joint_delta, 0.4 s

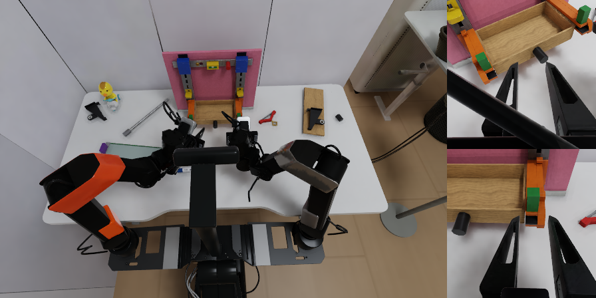R joints 53 103 -37 -48 -51 14, 344 -106 116, 97 0 -25, 0 -100 0, 27. L joints -55 94 -41 -39 29 0, 307 38 157, 86 -43 -29, -47 -88 -10, 27. Camera -147 -32 806, 49 -1 -87, -5 -100 -1

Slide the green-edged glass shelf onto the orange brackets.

R501500500500499500501 L563486502532455526510
